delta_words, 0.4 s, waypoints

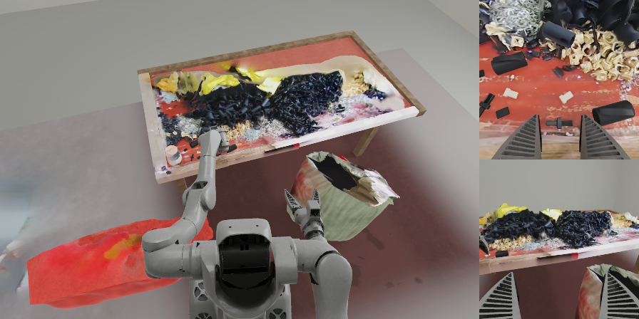R 273 1085 555, -3 36 93, 100 0 4, 119. L -115 1269 896, -12 90 43, 95 -2 30, 58. Camera 1320, 1 83 55, 100 -1 0

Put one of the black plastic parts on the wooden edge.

R close 1 L down 1 away 9 tipnear 1 open 2
